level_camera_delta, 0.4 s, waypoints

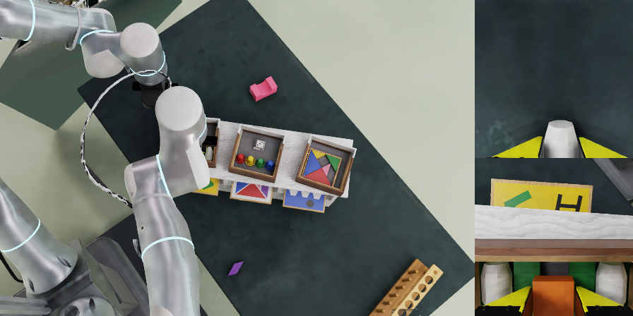R -121 1347 431, 0 100 0, -100 0 8, 28. L -251 1513 658, -1 100 0, -100 -1 4, 19. Camera 1533, 0 96 29, 100 0 0

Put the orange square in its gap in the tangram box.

R524428498500518500472 L529357457500501499481
